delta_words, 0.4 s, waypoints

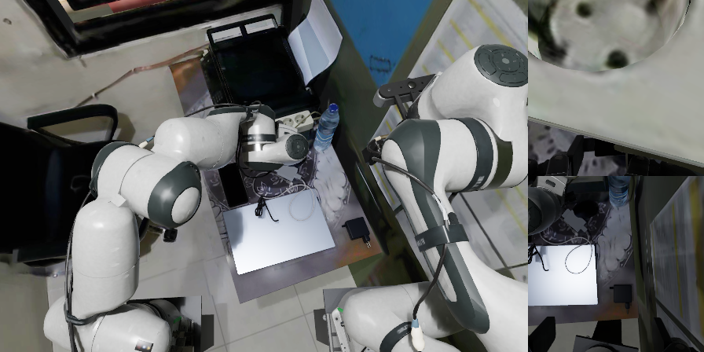R 274 670 318, -3 99 13, 97 0 24, 89. L 15 1122 531, -21 91 35, 85 -1 53, 42. Camera 1135, 0 93 38, 100 0 0

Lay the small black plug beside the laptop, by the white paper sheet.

R down 1 open 1 L right 3 up 37 near 7 close 41
